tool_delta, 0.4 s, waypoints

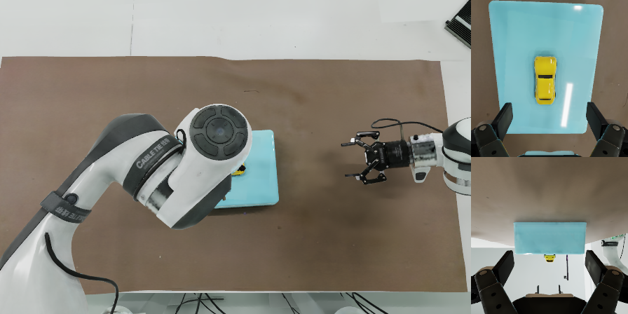R 327 761 102, -87 50 -6, 7 0 -100, 88. L -27 635 83, -3 100 3, -8 -3 100, 87. Camera 867, 1 99 15, 100 -1 0

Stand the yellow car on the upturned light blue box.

R500500499501500500500 L492497499503497503501
